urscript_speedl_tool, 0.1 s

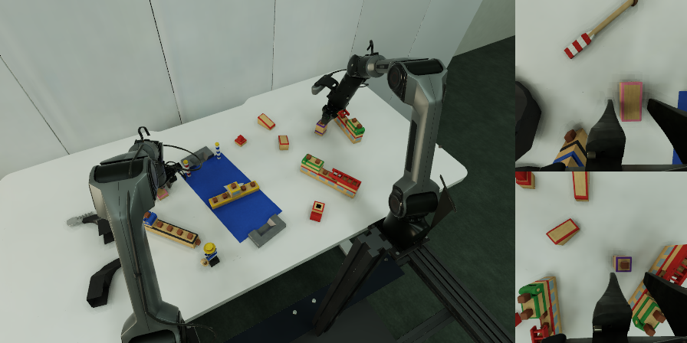R 248 716 830, -21 96 16, 61 1 79, 48. L -306 782 564, -17 97 18, 77 1 64, 58. Camera 804, 0 78 63, 100 0 0

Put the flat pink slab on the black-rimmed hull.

speedl(in_tool([0.000, 0.000, 0.000, 0.00, 0.00, 0.00]), a=5) # right
rq_move(128) # right
speedl(in_tool([-0.003, -0.001, 0.005, -0.05, 0.00, 0.02]), a=5) # left
rq_move(210) # left
